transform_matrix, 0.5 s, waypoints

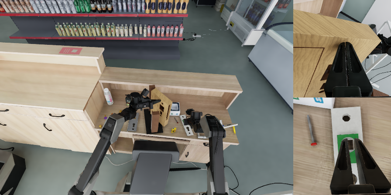R 522 -313 67, 71 10 -70, 15 -99 1, 8. L 521 -70 306, 32 -95 -3, -86 -30 41, 0. Camera -59 5 1013, 65 1 -76, 1 -100 0
right matrix: 0.687 0.151 0.710 0.522 0.113 -0.988 0.101 -0.313 0.718 0.011 -0.696 0.067; gripper: 0.008
left matrix: 0.397 -0.861 0.318 0.521 0.103 -0.302 -0.948 -0.070 0.912 0.409 -0.031 0.306; gripper: 0.000

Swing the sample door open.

right matrix: 0.688 0.150 0.710 0.522 0.112 -0.989 0.100 -0.313 0.717 0.011 -0.697 0.067
left matrix: 0.401 -0.860 0.314 0.520 0.105 -0.298 -0.949 -0.070 0.910 0.413 -0.029 0.305
